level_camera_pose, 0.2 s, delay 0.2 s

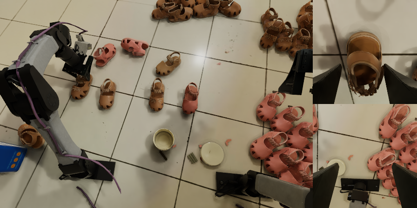R 363 403 185, 1 88 47, 100 2 -7, 86. L -395 656 390, 3 99 12, 96 1 -28, 67. Camera 707, -5 94 34, 100 5 0
R591601296501588547600502493086 L401664347503599512596501472067

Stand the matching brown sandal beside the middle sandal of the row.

R591601296501588547600502493087 L402665347503599511596500472043
